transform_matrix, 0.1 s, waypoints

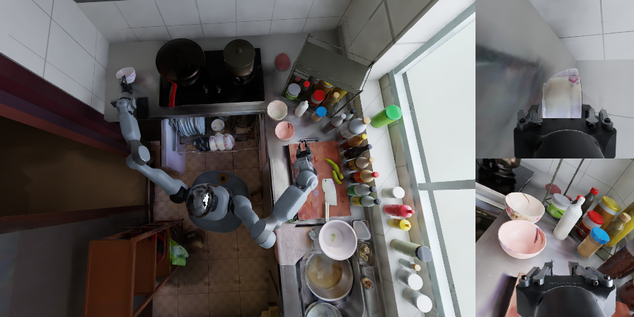R 451 -511 144, 82 4 -57, 33 -85 41, 27. L 690 736 73, 81 44 -40, 35 20 92, 64. Camera 62 -198 1366, 18 5 -98, 20 -98 -1
right matrix: 0.468 0.327 0.821 0.451 0.526 -0.849 0.038 -0.511 0.710 0.414 -0.570 0.144; gripper: 0.027
left matrix: -0.478 0.349 0.806 0.690 0.878 0.195 0.437 0.736 -0.005 0.916 -0.400 0.073; gripper: 0.064

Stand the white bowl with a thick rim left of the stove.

right matrix: 0.468 0.327 0.821 0.451 0.527 -0.849 0.038 -0.511 0.709 0.415 -0.570 0.144; gripper: 0.028
left matrix: -0.482 0.357 0.800 0.686 0.876 0.199 0.439 0.734 -0.002 0.912 -0.409 0.055; gripper: 0.081
